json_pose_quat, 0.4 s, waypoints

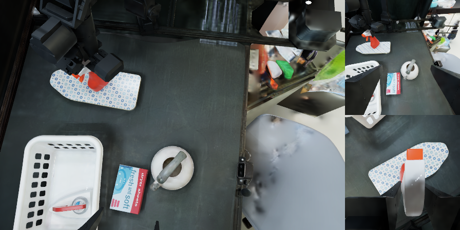R 111 -230 147, 14 18 -97, 83 -56 2, 26. L -60 107 334, -11 -76 -64, -99 15 0, 86. Camera -129 27 745, 3 -23 -97, -100 -8 -1
{"right": {"position": [0.111, -0.230, 0.147], "rotation": [0.046, -0.877, -0.466, -0.103], "gripper": 0.026}, "left": {"position": [-0.060, 0.107, 0.334], "rotation": [0.320, 0.591, -0.688, 0.275], "gripper": 0.086}}

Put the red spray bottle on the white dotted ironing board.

{"right": {"position": [0.111, -0.230, 0.141], "rotation": [0.048, -0.879, -0.463, -0.100], "gripper": 0.012}, "left": {"position": [-0.060, 0.107, 0.335]}}
